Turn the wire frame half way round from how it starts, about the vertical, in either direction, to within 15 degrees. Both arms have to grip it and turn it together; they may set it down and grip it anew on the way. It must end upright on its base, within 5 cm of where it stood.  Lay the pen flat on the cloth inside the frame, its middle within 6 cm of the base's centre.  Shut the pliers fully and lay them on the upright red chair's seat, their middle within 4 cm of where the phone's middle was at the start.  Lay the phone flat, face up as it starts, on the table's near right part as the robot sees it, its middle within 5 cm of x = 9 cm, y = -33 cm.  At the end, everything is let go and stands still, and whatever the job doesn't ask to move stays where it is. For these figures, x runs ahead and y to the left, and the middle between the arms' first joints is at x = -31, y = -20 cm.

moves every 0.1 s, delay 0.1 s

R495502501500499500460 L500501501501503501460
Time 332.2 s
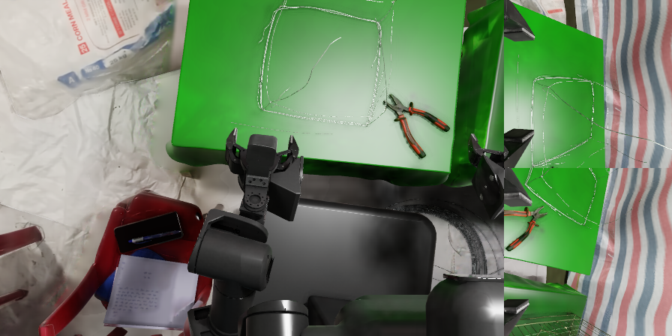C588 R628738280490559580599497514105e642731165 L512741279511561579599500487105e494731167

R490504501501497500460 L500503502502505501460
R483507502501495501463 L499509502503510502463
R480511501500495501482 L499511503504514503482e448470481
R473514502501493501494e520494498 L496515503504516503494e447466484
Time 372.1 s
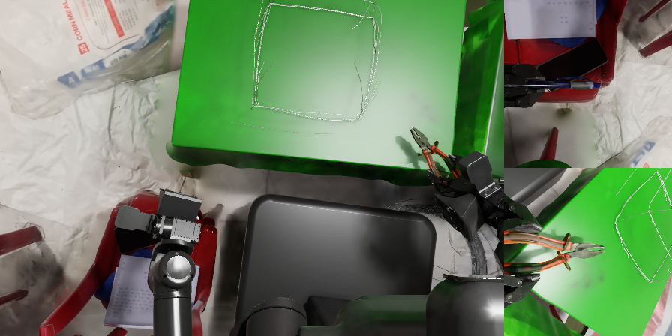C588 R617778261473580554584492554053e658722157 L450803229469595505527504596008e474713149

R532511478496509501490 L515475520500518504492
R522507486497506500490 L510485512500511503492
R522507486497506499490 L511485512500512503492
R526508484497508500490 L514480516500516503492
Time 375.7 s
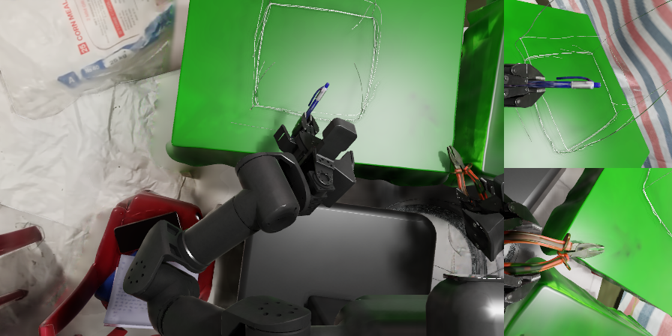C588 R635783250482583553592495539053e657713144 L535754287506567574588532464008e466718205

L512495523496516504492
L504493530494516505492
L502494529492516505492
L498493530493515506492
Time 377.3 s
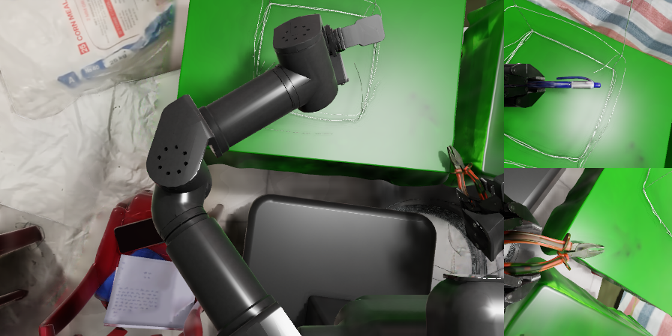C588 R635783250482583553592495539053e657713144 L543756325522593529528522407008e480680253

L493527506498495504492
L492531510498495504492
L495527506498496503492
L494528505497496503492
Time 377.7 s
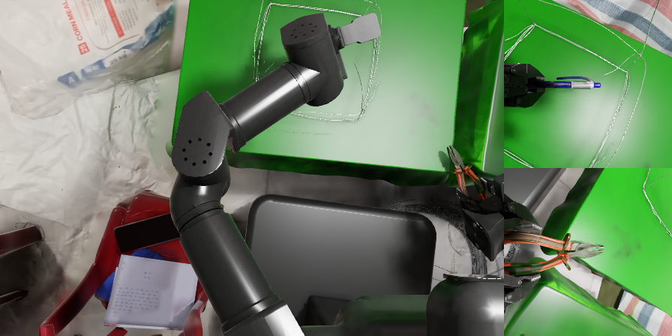C588 R635783250482583553592495539053e657713144 L542768328516595528533521408008e487685255

L497530506498497502492
L497525502498498502492
L497521500498498501492
L501519500
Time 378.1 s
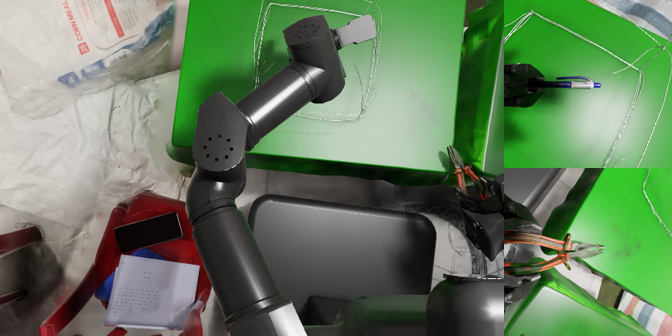C588 R635783250482583553592495539053e657713144 L541778330513596526535520408008e493689255

L500520498498500499492
L498514499
L498510500
L500510500499500500492
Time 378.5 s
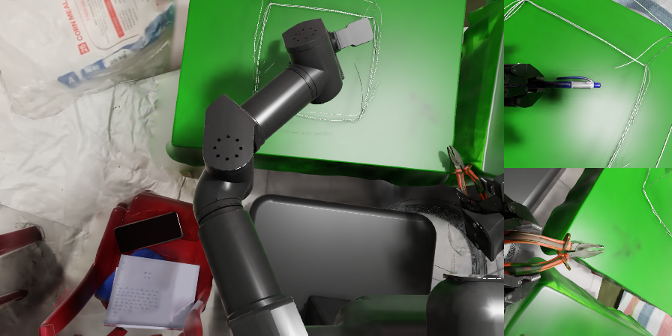C588 R635783250482583553592495539053e657713144 L542784329514596525535518408008e496692255

L500510499
L498508499
L499507499499499500492
L499505500
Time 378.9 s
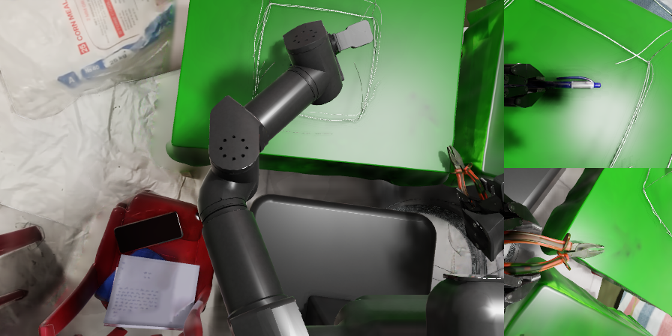C588 R635783250482583553592495539053e657713144 L543787329514596524535518408008e499694255

L499505500
L499506500499500500492
L499505499
L497503499
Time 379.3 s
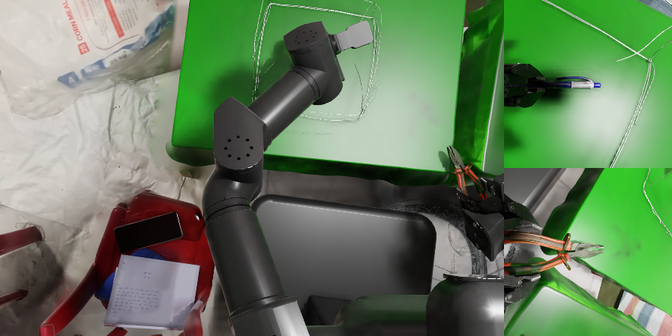C588 R635783250482583553592495539053e657713144 L543789329515596523535517408008e500694254

L498501500
hold
hold
hold
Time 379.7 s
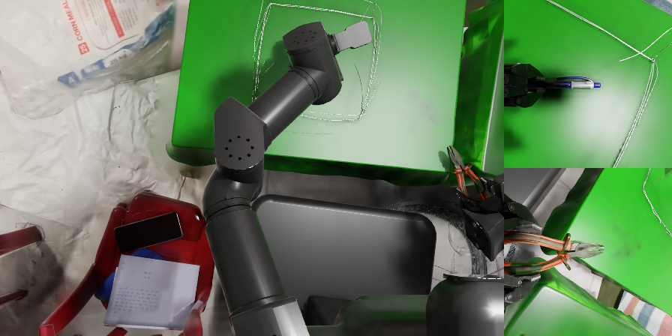C588 R635783250482583553592495539053e657713144 L543790329514596523535517408008e500695254

hold
L500500500500500500521
L500499500500500500521
L499494500500500500516
L498489500500500500505
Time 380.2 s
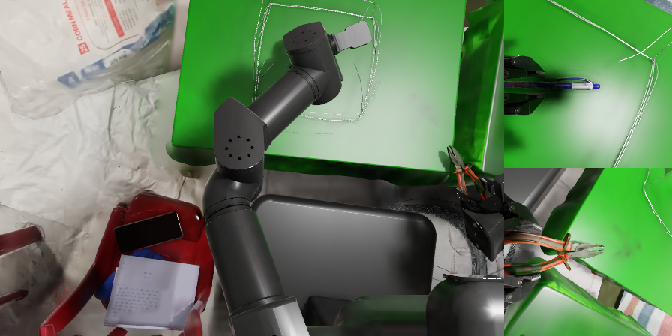C588 R635783250482583553592495539053e657713144 L543789329514596523535516408025e500694254

L496477502502500501500
L495468503503499501500
L498460502503501500500
L500458500503502499500
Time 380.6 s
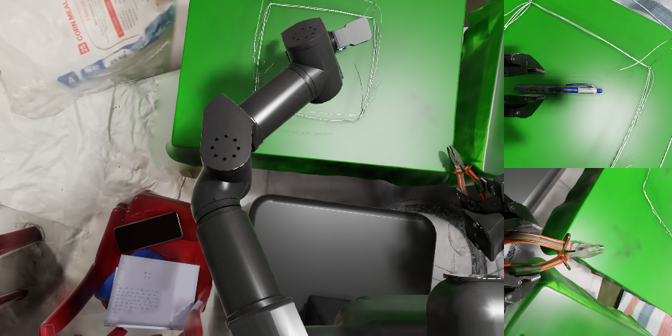C588 R635783250482583553592495539053e657713144 L540780329512596524535519408027e494690255

L504455495504504497500
L507454491504506495500
L508453489503507494500
L509452488503507494500
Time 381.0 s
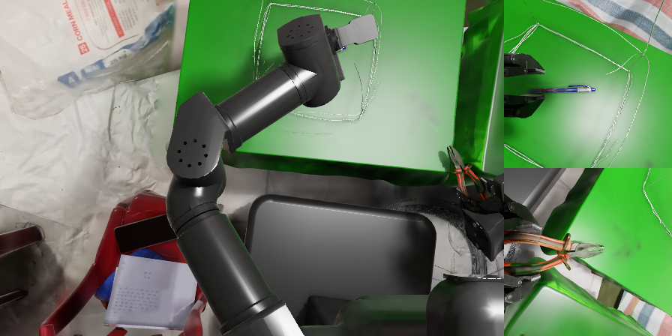C588 R635783250482583553592495539053e657713144 L541763326518595527531521407027e483683253

L507459486504504493500e475494488
L506466484505501493500e477502486
L503483478506494493500
L502494475507488492500
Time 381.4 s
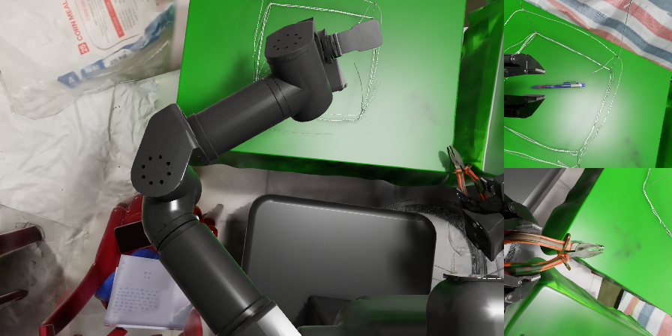C588 R635783250482583553592495539053e657713144 L542749320527591533531524408027e473682248

L501502471506486492500
L500503472507485492500
L499503472508485492500
L498504471507484492500
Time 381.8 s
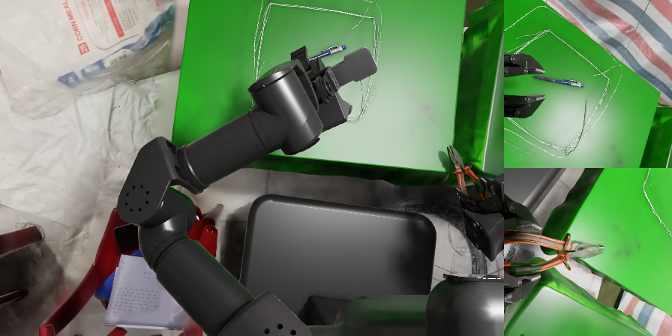C588 R635783250482583553592495539053e657713144 L542749310527583549552530420027e468696237

L498504472507484493500e495531465
L498504473508484494500e494524466
L496504473508484495500
L498505472508484495500
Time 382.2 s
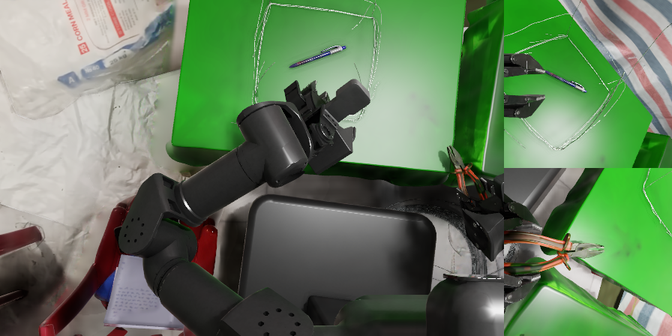C588 R635783250482583553592495539053e657713144 L540751299520574564572533439027e466709223

L495506472507484495540
L493507471506484495540
L482508474503484496540
L474509476499485497538
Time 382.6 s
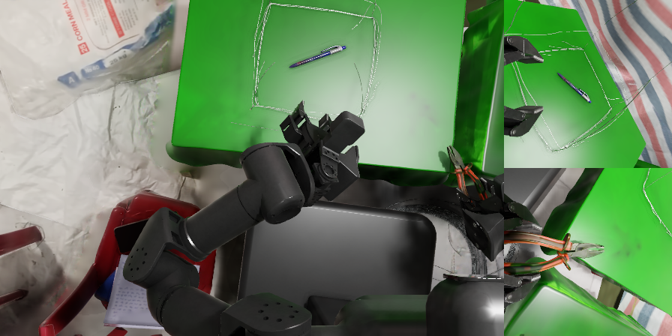C588 R635783250482583553592495539053e657713144 L537753289508566575586533462063e466717207

L476505485499489498527
L477505486499490498514
L471506485498488499500
L472507485498488499500
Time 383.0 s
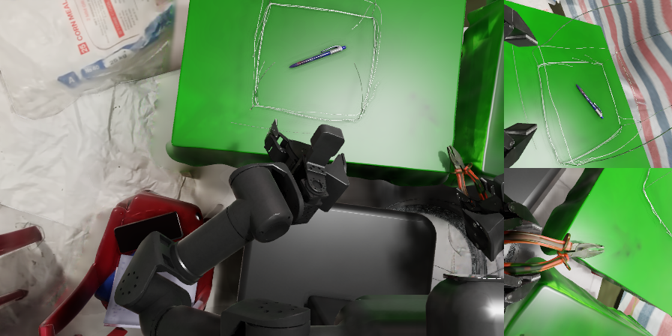C588 R635783250482583553592495539053e657713144 L527756282497567574593529477095e462716196

L472506485498488498500
L469508482498487498500
L471507485498488498500
L472507484498488498500e496494474
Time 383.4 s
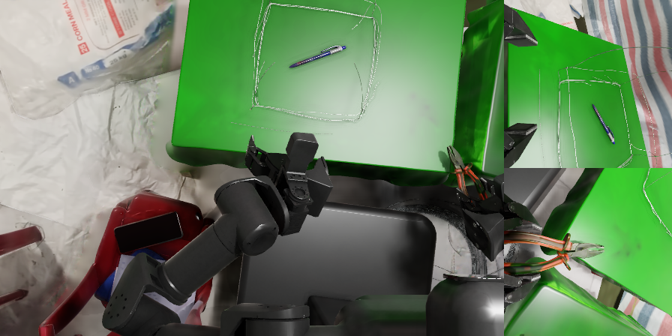C588 R635783250482583553592495539053e657713144 L515760276486570570596526493096e458713187

L469506484499487498500e497493471
L471506484498488498500
L470506484498488498500
L468507484499487498500
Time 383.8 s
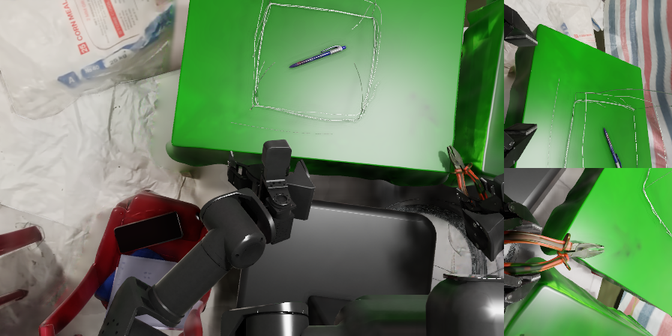C588 R635783250482583553592495539053e657713144 L503763269477573565597523510096e456710177

L471507484499488498500
L471507484499488498500e503493474
L469508483499487497500e506494471
L470507484499488498500
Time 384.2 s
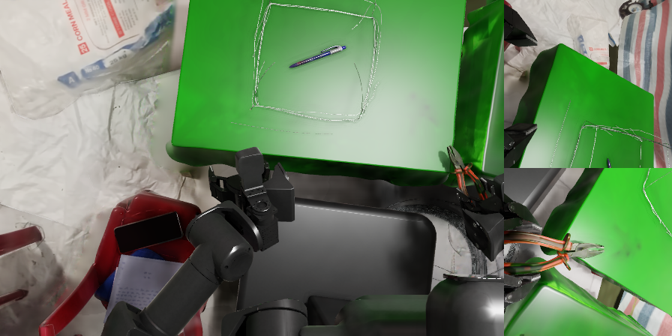C588 R635783250482583553592495539053e657713144 L492766263469574559595519527096e456706168

L469507484499488498500
L469508483500487497500
L470507484500487498500
L470507484499487498500
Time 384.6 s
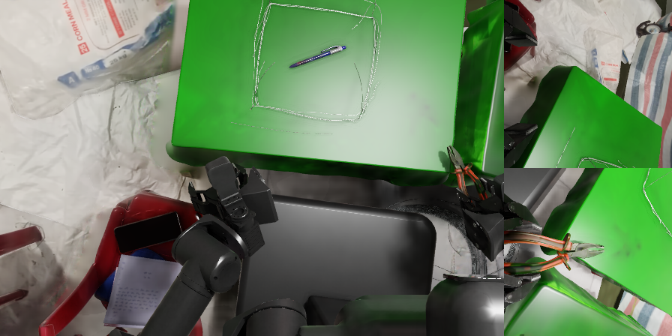C588 R635783250482583553592495539053e657713144 L480769257462576552589515543096e458703158

L468508484500487497500
L470507485500488497500e513499479
L472510483499486497500e517504481
L471512482500484497500
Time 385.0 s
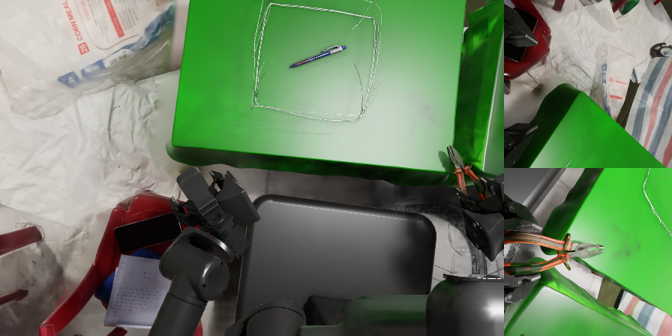C588 R635783250482583553592495539053e657713144 L469772250457578544580511558096e461702150

L479509487500489498500
L484513488499488497500
L483519486498484496500
L482524484498481496500
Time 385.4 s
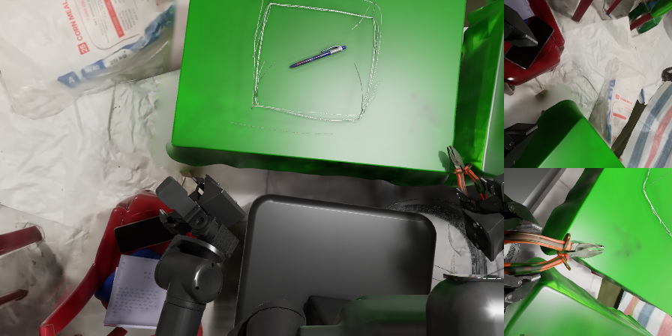C588 R635783250482583553592495539053e657713144 L460778244453581535568508573096e467704146

L484524485498481496500
L485524484498481495500
L484524485499482495500
L483524484500481495500
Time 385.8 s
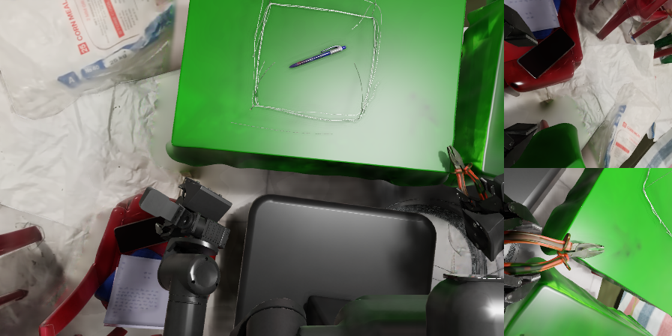C588 R635783250482583553592495539053e657713144 L454788238451585519546507588096e475711146

L482523484500481495500e522517503
L482522484500481495500e521517505
L482522485500481495500
L482522485500481496500
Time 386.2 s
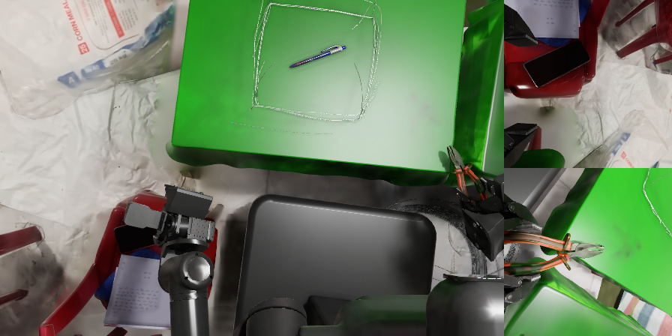C588 R635783250482583553592495539053e657713144 L448798231455589506522504598096e483717147

L483523485501481496500
L484523485502481496500
L483522485502481496500
L483523485502482495500e500506510
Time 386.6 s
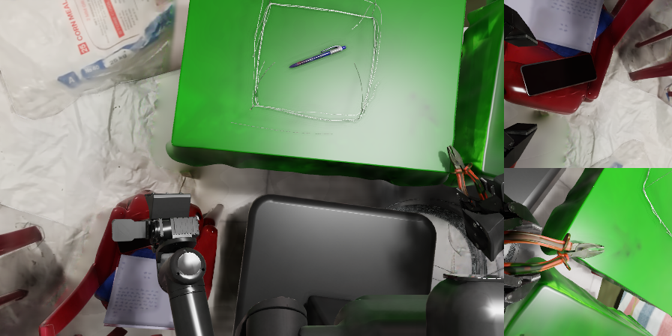C588 R635783250482583553592495539053e657713144 L441808225460592496495502600096e487722151

L483524486502482496500e496505511
L484527488501487498500
L488532493501493498500
L491526494500495498500
